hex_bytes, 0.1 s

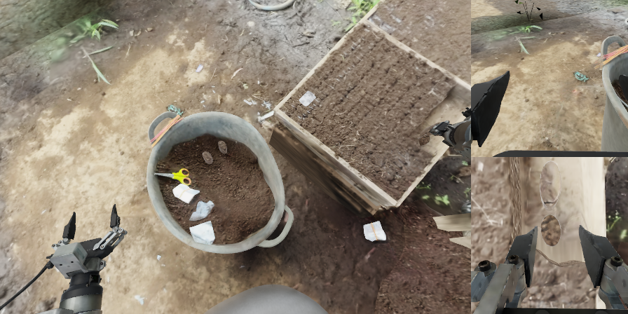R 639 614 302, 42 82 38, 67 1 -74, 37. L -344 549 70, -23 25 94, 97 2 23, 92. Camera 992, 0 94 35, 100 0 0

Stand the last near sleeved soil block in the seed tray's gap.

8587FE6F68008008009A2800800800800800800000
